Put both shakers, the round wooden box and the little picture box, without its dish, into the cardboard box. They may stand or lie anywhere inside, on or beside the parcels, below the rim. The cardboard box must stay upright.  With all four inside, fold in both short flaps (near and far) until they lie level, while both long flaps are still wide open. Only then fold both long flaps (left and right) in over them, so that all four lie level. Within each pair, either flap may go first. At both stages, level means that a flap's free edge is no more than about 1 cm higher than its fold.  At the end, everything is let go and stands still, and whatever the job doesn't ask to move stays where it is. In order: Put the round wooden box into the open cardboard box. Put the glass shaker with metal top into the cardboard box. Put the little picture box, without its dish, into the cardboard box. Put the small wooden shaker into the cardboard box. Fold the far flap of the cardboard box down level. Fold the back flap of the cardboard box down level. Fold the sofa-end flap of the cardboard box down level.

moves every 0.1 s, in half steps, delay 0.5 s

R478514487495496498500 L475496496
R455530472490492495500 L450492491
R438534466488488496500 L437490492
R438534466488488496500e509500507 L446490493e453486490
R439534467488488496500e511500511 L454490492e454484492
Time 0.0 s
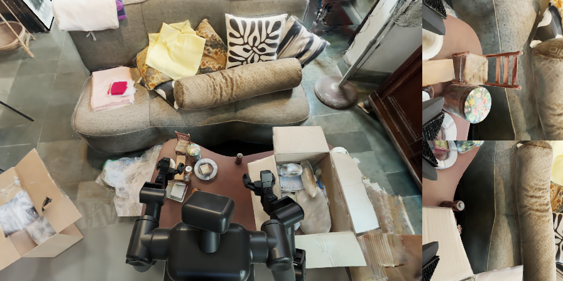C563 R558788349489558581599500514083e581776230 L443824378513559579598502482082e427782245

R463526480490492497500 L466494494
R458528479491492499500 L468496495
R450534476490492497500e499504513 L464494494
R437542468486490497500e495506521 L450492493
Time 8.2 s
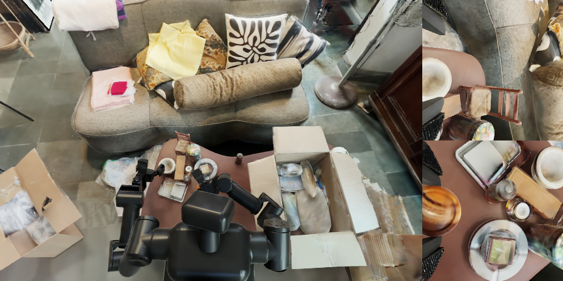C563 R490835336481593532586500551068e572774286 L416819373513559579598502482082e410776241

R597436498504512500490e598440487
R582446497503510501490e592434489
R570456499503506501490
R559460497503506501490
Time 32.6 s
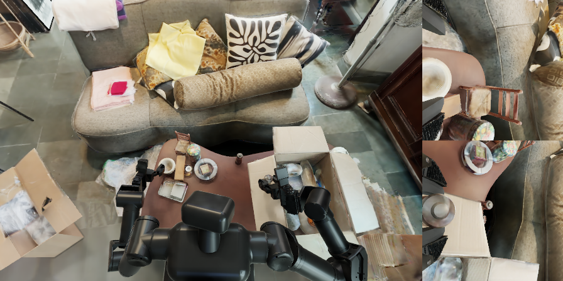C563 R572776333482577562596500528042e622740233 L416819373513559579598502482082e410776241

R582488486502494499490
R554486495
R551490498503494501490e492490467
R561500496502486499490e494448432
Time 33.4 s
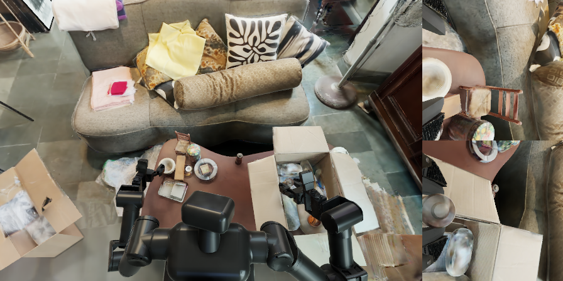C563 R595772328480576562596501530042e616743223 L416819373513559579598502482082e410776241

R554562480499484503490
R533542485497490503490
R516550485497494503490
R504562488500492500490
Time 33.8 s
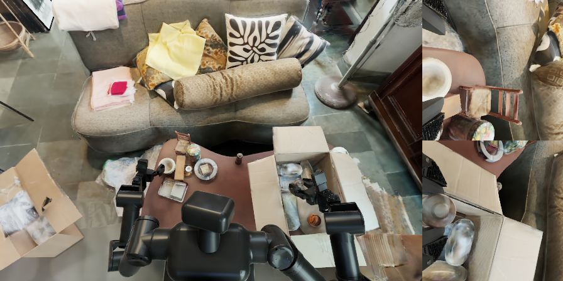C563 R606772328474575561591499540042e615734213 L416819373513559579598502482082e410776241

R505580479499492503490
R503556484499494503490
R503556486499494503490
R500566489500490500490
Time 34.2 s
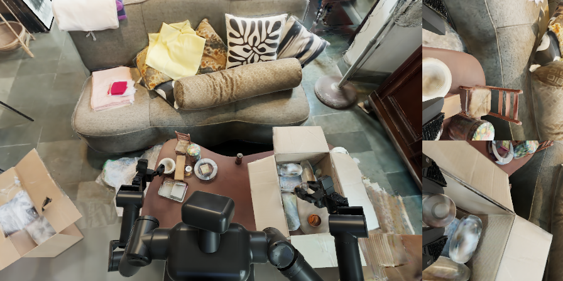C563 R613781326468574559587499549042e614730208 L416819373513559579598502482082e410776241

R500582483498490501490
R498556488497494503490
R499556492
R499564498
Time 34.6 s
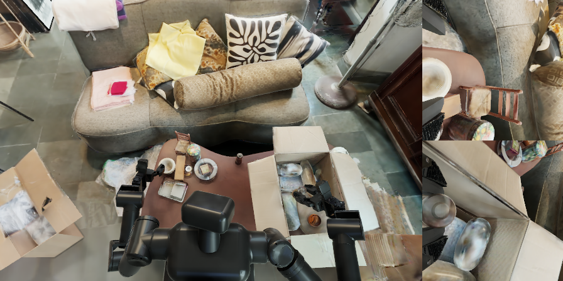C563 R613793324465574557585499553042e613730207 L416819373513559579598502482082e410776241

R500578494
R500554496
R499546498
R500544500
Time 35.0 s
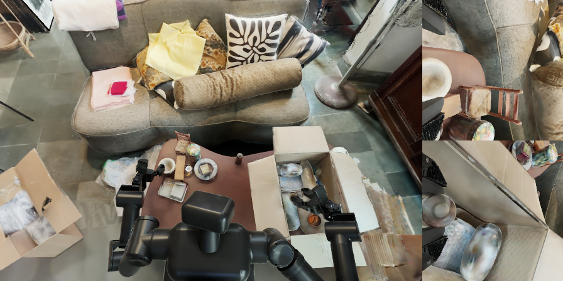C563 R613805322462574555582500557042e613732208 L416819373513559579598502482082e410776241

R499544498
R499536498
R500528500
R500524500
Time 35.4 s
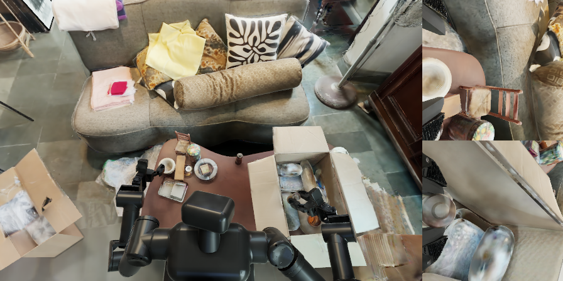C563 R614817321462574555582500557042e614735211 L416819373513559579598502482082e410776241

R500520500
R500518500
R500514500
R500514500
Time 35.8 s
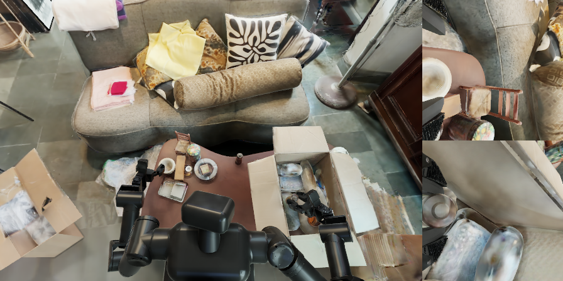C563 R613824321462574555582501557042e614737212 L416819373513559579598502482082e410776241

R500516500
R500512500
R500506500500500500521
R501502502502500499521
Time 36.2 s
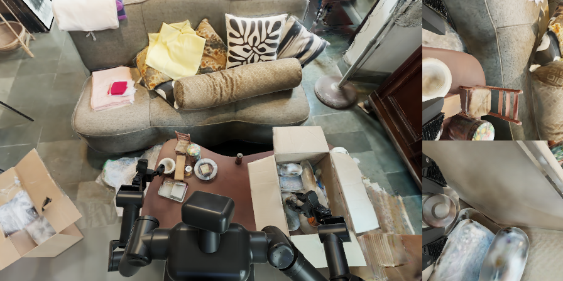C563 R613827321462574555582501557042e614739213 L416819373513559579598502482082e410776241

R500502500502500499518
R501502497500500500509
hold
hold
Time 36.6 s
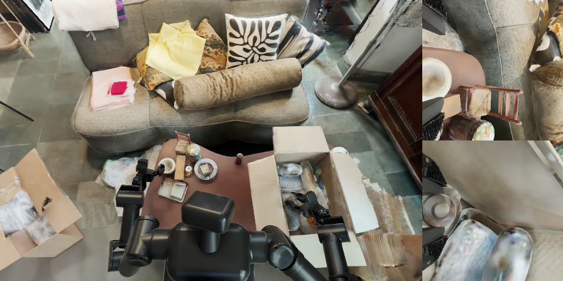C563 R613829321462574555582501557043e614739214 L416819373513559579598502482082e410776241

hold
hold
hold
hold
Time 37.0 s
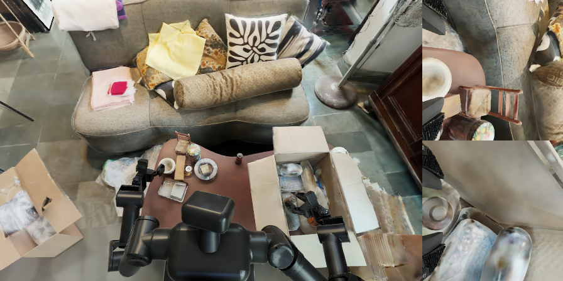C563 R613829321462574555582500557062e614739214 L416819373513559579598502482082e410776241

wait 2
R500472500
R500444500
R500410504
R500392504499502498500
R500382517499512498500
R499382526499520498500
R477390530499526496500
R456396530500528496500
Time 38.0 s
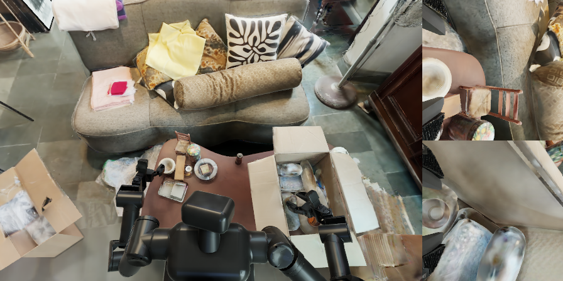C563 R613820321461574555582501557062e614736211 L416819373513559579598502482082e410776241

R434428523501520497516
R431458515501514497516
R426476508499514498514
R452482508501508497507
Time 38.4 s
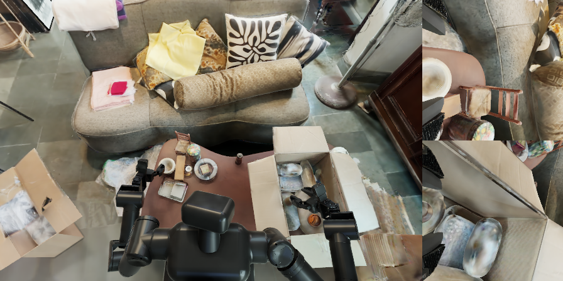C563 R613798324470576558590502544062e613733209 L416819373513559579598502482082e410776241

R449490511502506499500
R438500511500510500500
R418498516500508500500e495556555
R450496515e509512531
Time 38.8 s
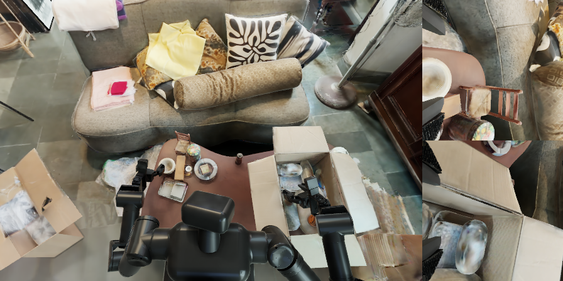C563 R600789327480577561595501530076e611740212 L416819373513559579598502482082e410776241

R458506514
R442514517497502499500
R424514520e540472545
R452510514e539460524
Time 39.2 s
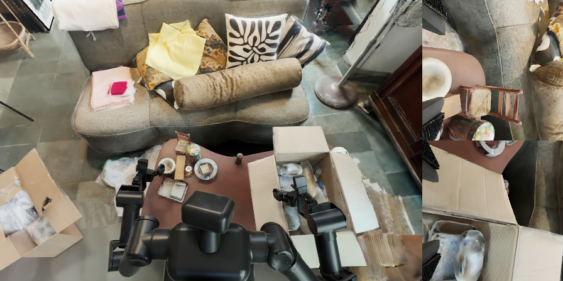C563 R588788329484577562597501524079e610750219 L416819373513559579598502482082e410776241

R453520507494496500500
R442522517496496500500
R430524524496496500500
R451518512
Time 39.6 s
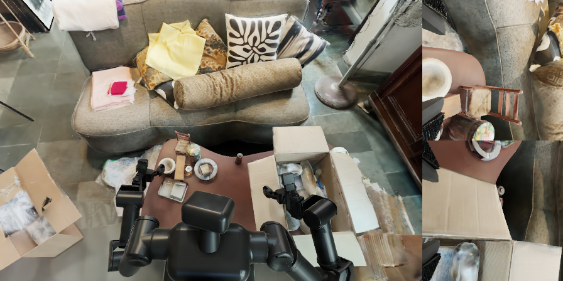C563 R578789333487577563598499522079e614750226 L416819373513559579598502482082e410776241

R452518514
R445520523498498501500
R430524524496494500500
R454516515
